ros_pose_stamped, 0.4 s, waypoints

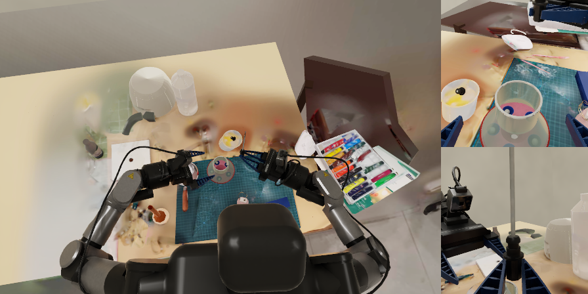R 410 -49 226, 40 91 13, 92 -39 -8, 14. L 396 85 172, 31 -89 -32, -93 -35 7, 95. Camera 19 37 1217, 39 -1 -92, -3 -100 -1
right_pose: {position: {x: 0.4102, y: -0.0489, z: 0.2262}, orientation: {x: -0.567, y: -0.336, z: -0.613, w: 0.437}}
right_gripper: {position: 0.0137}
left_pose: {position: {x: 0.3958, y: 0.0850, z: 0.1723}, orientation: {x: 0.679, y: -0.446, z: 0.463, w: 0.354}}
left_gripper: {position: 0.0949}

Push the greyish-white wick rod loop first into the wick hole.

right_pose: {position: {x: 0.4089, y: -0.0758, z: 0.2270}, orientation: {x: -0.552, y: -0.353, z: -0.636, w: 0.407}}
right_gripper: {position: 0.0000}
left_pose: {position: {x: 0.3883, y: 0.0854, z: 0.1575}, orientation: {x: 0.676, y: -0.478, z: 0.459, w: 0.321}}
left_gripper: {position: 0.0953}
